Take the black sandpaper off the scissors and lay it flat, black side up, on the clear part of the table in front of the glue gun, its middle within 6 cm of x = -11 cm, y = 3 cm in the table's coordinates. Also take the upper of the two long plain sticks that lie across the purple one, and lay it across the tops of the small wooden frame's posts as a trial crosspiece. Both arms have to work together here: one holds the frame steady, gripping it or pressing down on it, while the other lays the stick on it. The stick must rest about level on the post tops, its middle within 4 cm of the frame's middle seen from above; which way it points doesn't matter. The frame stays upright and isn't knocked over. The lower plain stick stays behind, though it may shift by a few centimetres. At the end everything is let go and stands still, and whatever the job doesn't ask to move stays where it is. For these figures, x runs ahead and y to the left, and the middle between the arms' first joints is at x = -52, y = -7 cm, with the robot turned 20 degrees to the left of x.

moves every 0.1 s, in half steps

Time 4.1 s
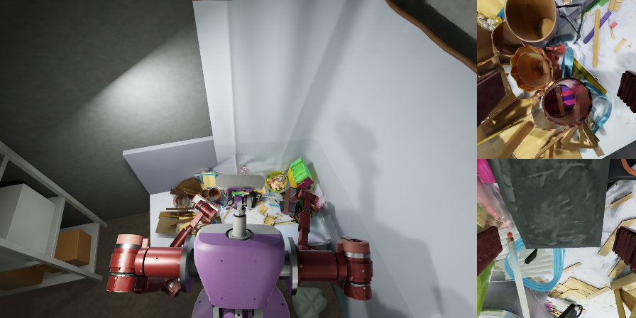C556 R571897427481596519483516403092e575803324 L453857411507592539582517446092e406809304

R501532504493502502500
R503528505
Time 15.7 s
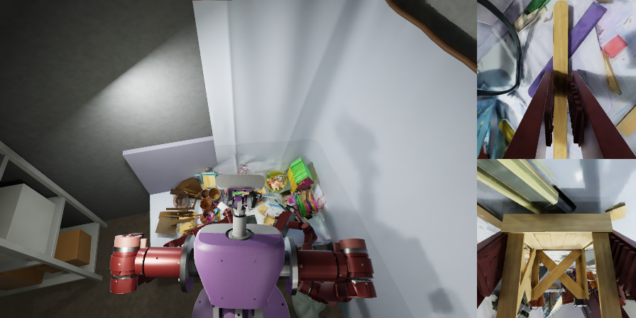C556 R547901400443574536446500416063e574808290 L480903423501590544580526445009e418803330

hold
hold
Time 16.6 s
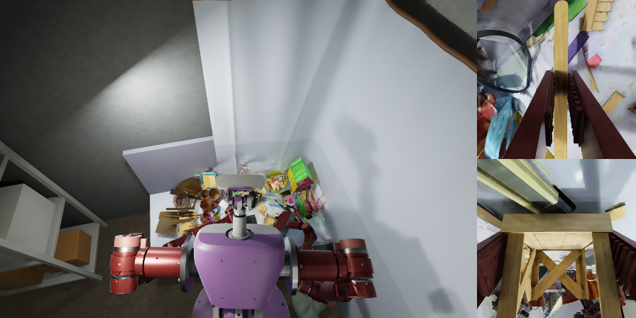C556 R547901400443574536446500416063e574808290 L483894422501589545580526446009e416803330

L508486496e492496512
hold
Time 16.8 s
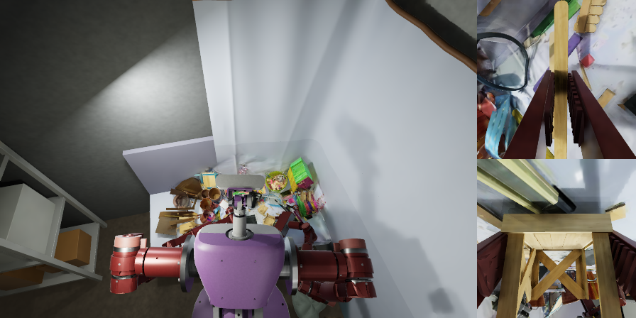C556 R547901400443574536446500416063e574808290 L484893422501590544580526446009e416803331

hold
hold
L507488498
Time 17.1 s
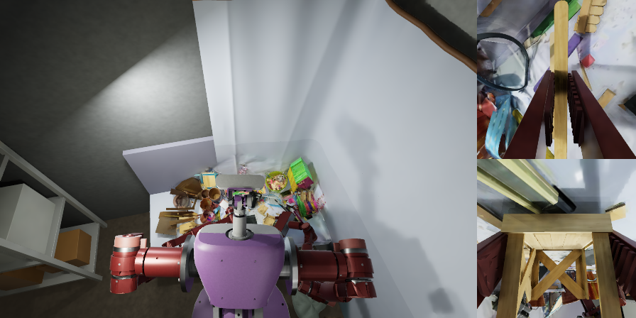C556 R547901400443574536446500416063e574808290 L484893422501590544580526445009e416803331

L514476496
L540456492499500497500
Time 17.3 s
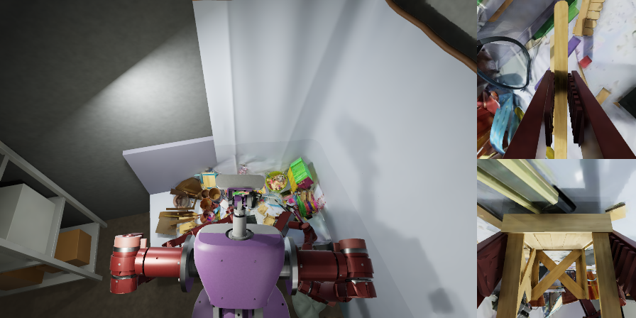C556 R547901400443574536446500416063e574808290 L486889421500590544580526446009e417803331

L563440486
L596452480495498490500
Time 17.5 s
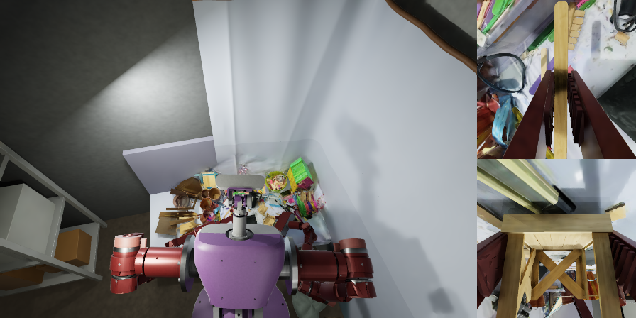C556 R547901400443574536446500416063e574808290 L494883419502590543580524446009e421802332

L615472473492498485500e558478522
L625488470491500482500e564474524
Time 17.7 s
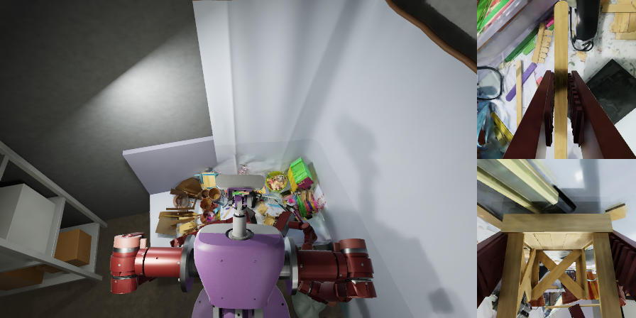C556 R547901400443574536446500416063e574808290 L506881416507591540582517446009e427799333

L624494472490500484500
L620498470490498484500
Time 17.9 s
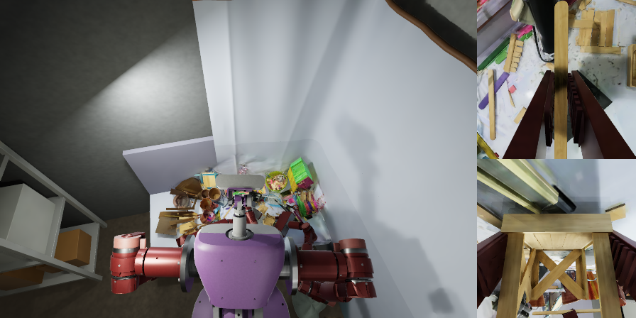C556 R547901400443574536446500416063e574808290 L519881413512592537583510446009e435796335

L616500471492498485500
L593512470495500490500e551460531
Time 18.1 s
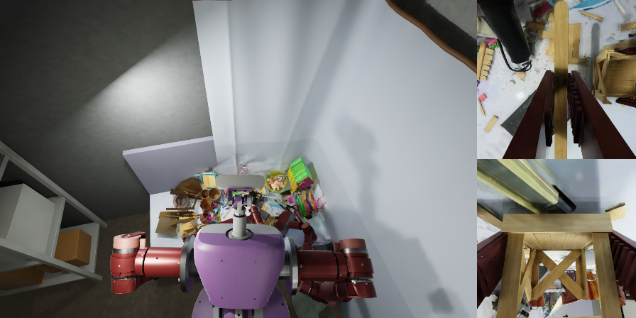C556 R547901400443574536446500416063e574808290 L527882411516592535584506446009e441794335

L576520471e534450561
L545518485
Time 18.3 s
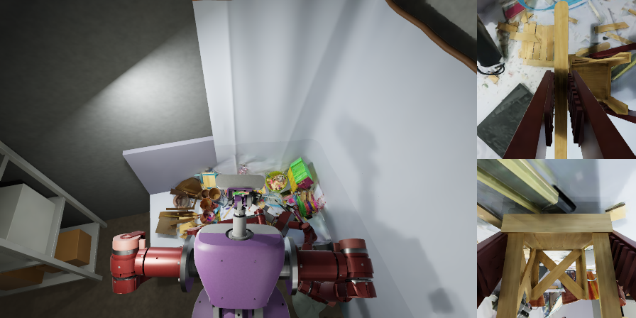C556 R547901400443574536446500416063e574808290 L537884407518592534584503446009e445788342

L527512494
L514506496
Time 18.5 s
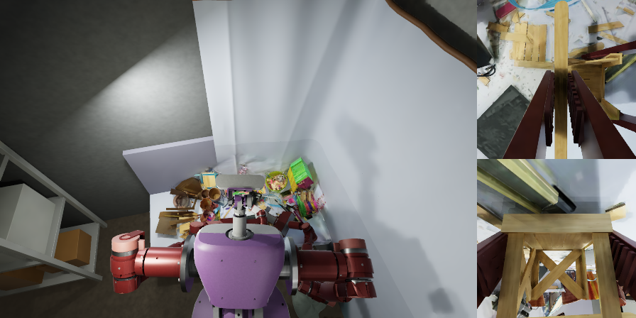C556 R547901400443574536446500416063e574808290 L540885406518592534584503446009e447784346

L503500503
hold
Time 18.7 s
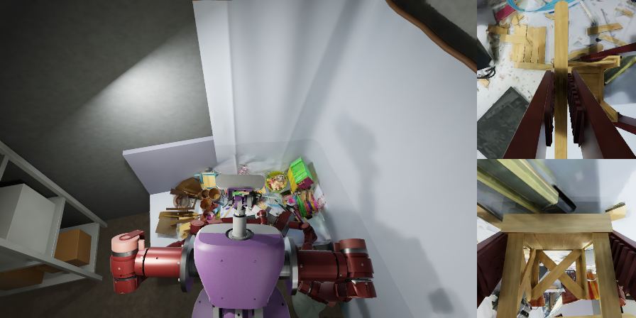C556 R547901400443574536446500416063e574808290 L540885406518592534584504446009e448783347

hold
hold
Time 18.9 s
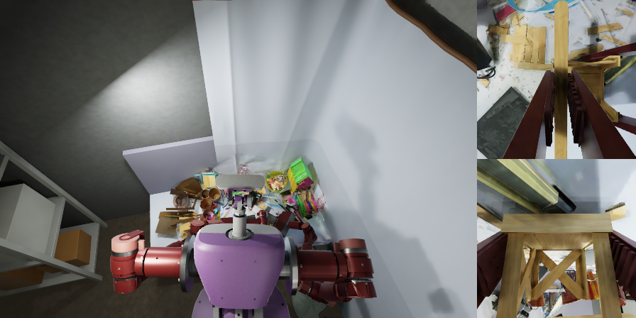C556 R547901400443574536446500416063e574808290 L540885406518592534584504446009e448783347

hold
L499508502
L499516502
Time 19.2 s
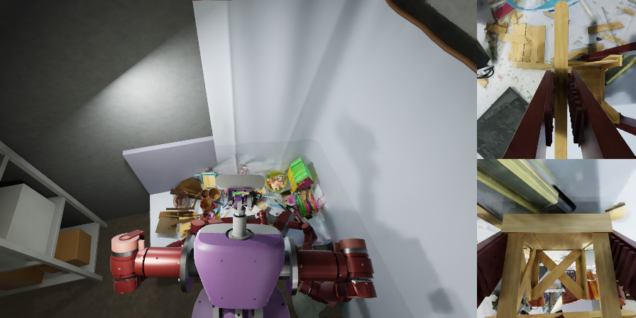C556 R547901400443574536446500416063e574808290 L540886406518592534584504446009e448783347

L497514501
L497512501e503496505
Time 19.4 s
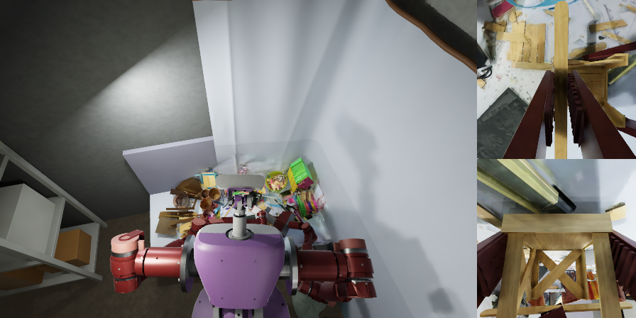C556 R547901400443574536446500416063e574808290 L540888406518592534584504446009e449782348

L500506500
hold
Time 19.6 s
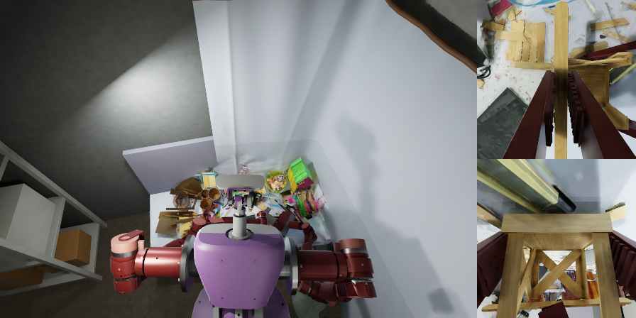C556 R547901400443574536446500416063e574808290 L540888406518592534584504446009e449781349

hold
hold
hold
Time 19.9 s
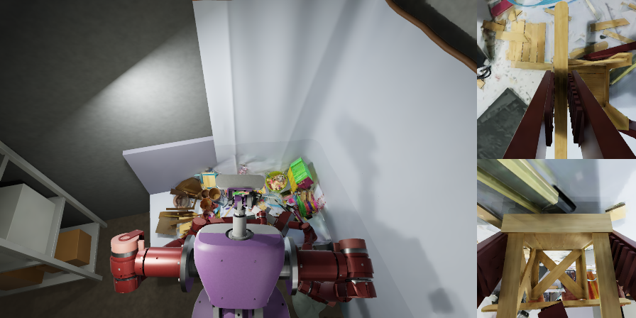C556 R547901400443574536446500416063e574808290 L540888406518592534584504446009e449781349

L500500500500500500514
L500500500500500500514
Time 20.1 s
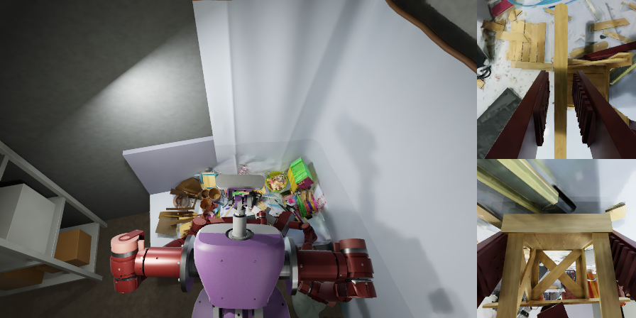C556 R547901400443574536446500416063e574808290 L540888406518592534584504446020e449781349

L500500500500500500506
hold
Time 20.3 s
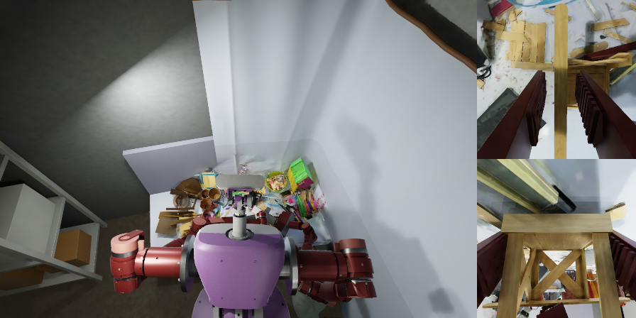C556 R547901400443574536446500416063e574808290 L540888406518592534584504446023e449781349

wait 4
L499490497
L497480497
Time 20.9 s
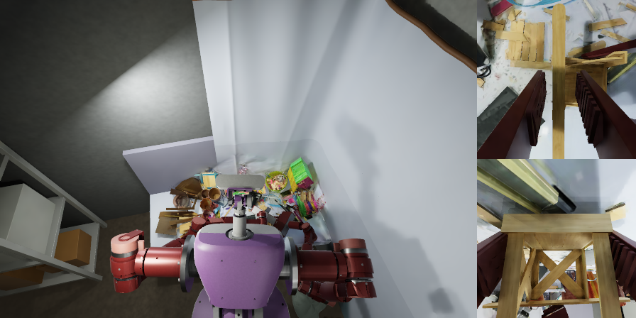C556 R547901400443574536446500416063e574808290 L540888406518592534584504446023e448781349

R500500500500500500524 L489460496
R500500500500500500524 L478442495
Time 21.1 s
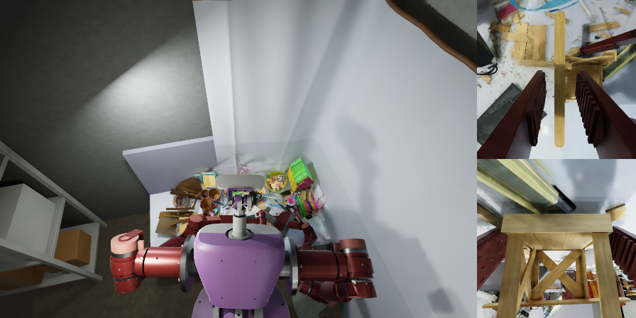C556 R547901400443574536446500416082e574808290 L539882405518592534584504446023e443781353

R505492497500500500508 L452430500
R511484493 L431428500
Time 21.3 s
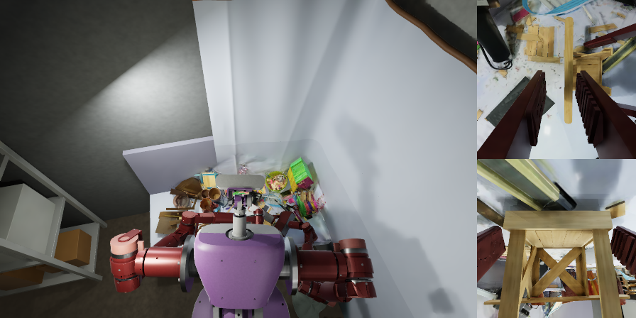C556 R547901400443574536446500416086e574808290 L535876404518592534584503445023e436782357

R524468484 L428440503
R537454476 L439450502
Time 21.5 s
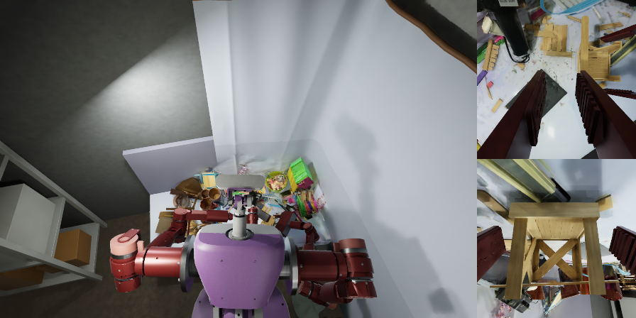C556 R549896398443574536447500415086e574808287 L526869404518592534584504445023e425782362

R542450473 L458466500
R542450473 L474480502
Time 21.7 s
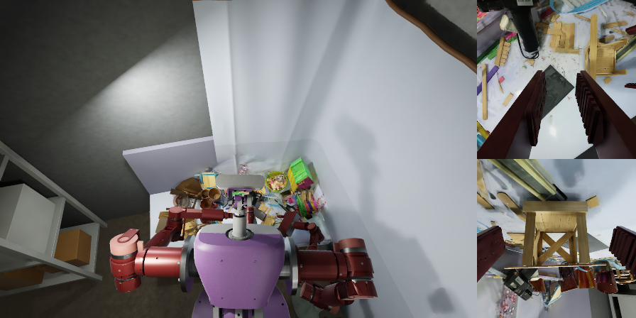C556 R552892396443574536447500415086e575808284 L523866404518592534584504446023e421782363

R529464480 L489492501
R519478487
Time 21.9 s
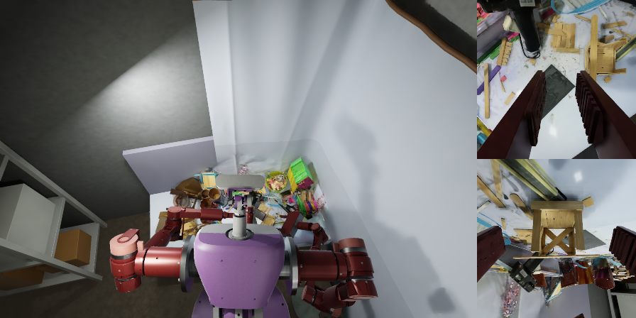C556 R556887394443574536447500415086e576808281 L522865404518592534584504446023e419782364

R508490494
R503496499
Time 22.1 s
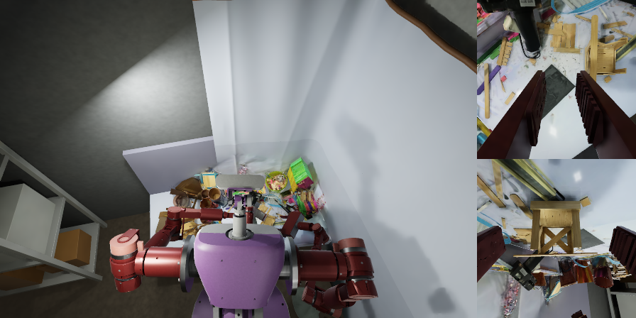C556 R557886393443574536447500415086e576808280 L522865404518592534584504446023e419782364

hold
hold
